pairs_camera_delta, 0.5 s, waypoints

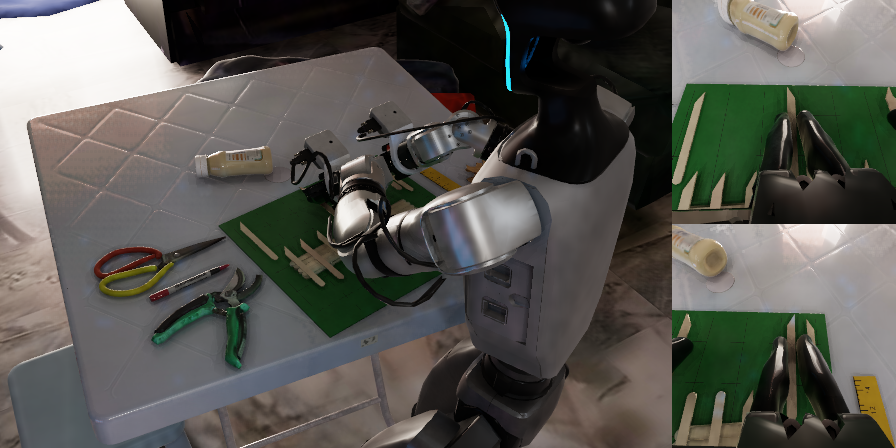R 68 -98 1226, -45 15 88, 79 -39 47, 8. L -29 -45 1164, -45 15 88, 79 -39 47, 8. Camera 746, 0 -76 -65

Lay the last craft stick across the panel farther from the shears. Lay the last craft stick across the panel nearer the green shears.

R: position x=+28 y=+35 z=-41 rotation rx=-0.2 ry=-3.3 rz=-2.3 grip=-8 | L: position x=+32 y=+39 z=-45 rotation rx=-0.2 ry=-0.8 rz=-0.4 grip=-8
